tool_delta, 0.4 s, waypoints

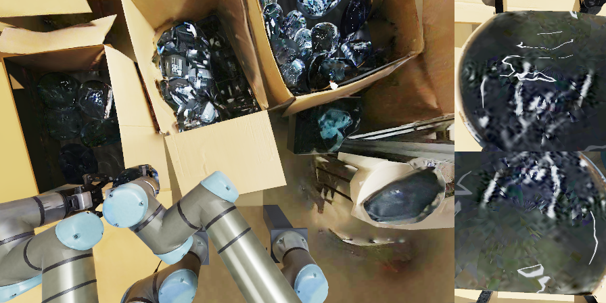R -261 622 -193, -24 96 -14, -14 11 98, 64. L -376 619 -214, 40 91 -6, 21 -15 -97, 61. Camera 1089, 1 99 -13, 100 -1 0

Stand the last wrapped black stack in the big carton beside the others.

R525505506500501500499 L483492493500501500499
